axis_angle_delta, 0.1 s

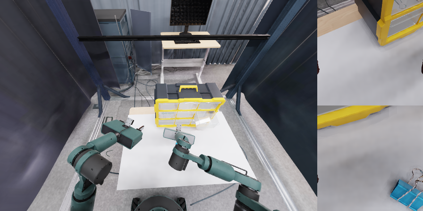R 553 -107 126, 54 -4 -84, -23 -97 -10, 63. L 529 112 266, 68 -35 -64, -46 -89 0, 62. Base. Camera 261 -2 754, 63 0 -78, 0 -100 0

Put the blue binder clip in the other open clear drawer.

right position: -1.3 -1.7 -4.1; rotation: 0.01 0.53 -0.85 16.6; gripper: 6.2
left rotation: -0.97 0.22 0.06 0.1; gripper: 6.2
base: 0.0 0.0 0.0
